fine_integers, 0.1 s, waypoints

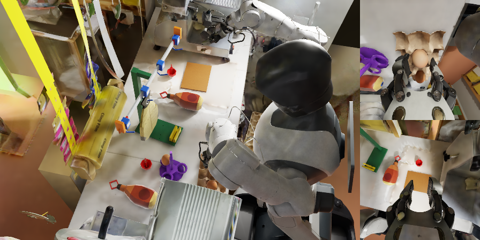R 432 -457 232, 74 19 -65, 25 -97 0, 37. L 256 58 55, 0 0 -100, -99 -12 0, 49. Camera 239 700 1335, 14 -53 -84, -97 -26 1
43209,-45701,23173,-27361,-3559,-12661,3732,25559,5784,5492,-23449,20889,-78,4945

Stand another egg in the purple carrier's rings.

43166,-45656,23077,-27339,-3552,-12652,3750,25559,5784,5492,-23432,20902,28,3933
